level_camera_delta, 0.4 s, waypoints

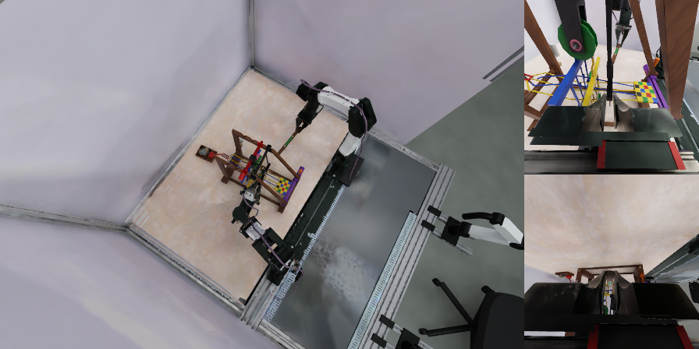R 200 1186 597, -17 96 -23, 78 -1 -62, 16. L -10 1146 287, 44 -1 90, 89 -10 -44, 12. Camera 1298, 1 96 28, 100 -1 0

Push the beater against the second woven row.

R500500500500500500484 L490507505503503509488
